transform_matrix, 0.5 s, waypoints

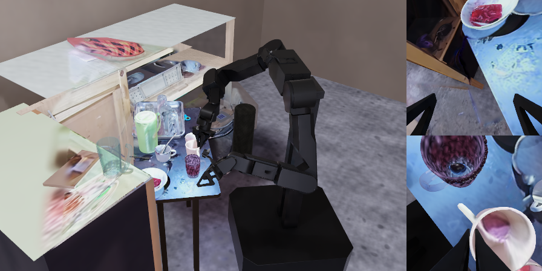R 397 16 98, 28 31 -91, 82 -57 5, 6. L 411 270 99, 77 -1 -63, -33 -87 -38, 99. Camera 544 1569 1232, -9 -82 -56, -99 11 0
right matrix: 0.505 0.817 0.278 0.397 0.759 -0.573 0.309 0.016 0.412 0.055 -0.910 0.098; gripper: 0.006
left matrix: 0.543 -0.326 0.774 0.411 -0.501 -0.865 -0.012 0.270 0.674 -0.381 -0.633 0.099; gripper: 0.099

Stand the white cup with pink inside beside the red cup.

right matrix: 0.521 0.808 0.275 0.394 0.750 -0.587 0.305 0.012 0.408 0.047 -0.912 0.077; gripper: 0.000
left matrix: 0.543 -0.326 0.773 0.411 -0.502 -0.865 -0.012 0.270 0.673 -0.381 -0.634 0.099
